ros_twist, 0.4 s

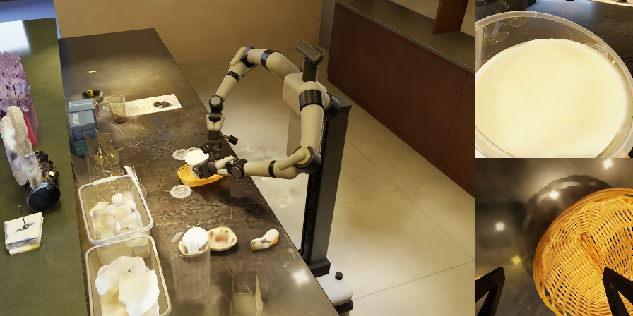R 344 -191 61, 11 24 -97, 42 87 26, 89. L 453 -37 145, 40 -84 -36, -90 -44 1, 67. Camera 831 1502 1261, -28 -78 -56, -94 34 0

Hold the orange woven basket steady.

right_twist: {linear: {x: -0.002, y: 0.003, z: -0.015}, angular: {x: 0.00, y: 0.00, z: 0.00}}
right_gripper: {position: 0.090}
left_twist: {linear: {x: 0.002, y: -0.011, z: 0.000}, angular: {x: 0.01, y: -0.01, z: -0.03}}
left_gripper: {position: 0.061}
